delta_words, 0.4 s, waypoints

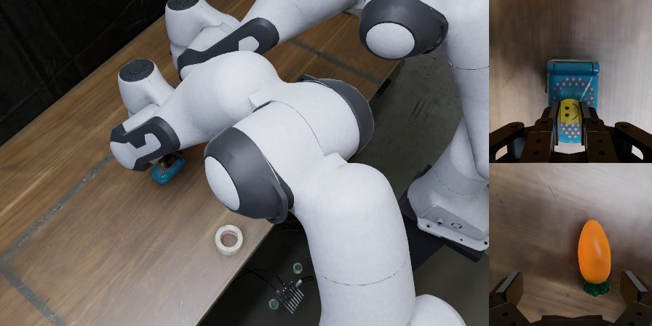R -126 902 731, 0 100 -1, -28 -1 -96, 85. L -207 933 572, 0 100 0, 82 0 -57, 16. Camera 986, 0 86 52, 100 0 0

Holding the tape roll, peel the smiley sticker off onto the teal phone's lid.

R up 2 tipaway 0 close 1 L right 2 down 2 near 2 close 16
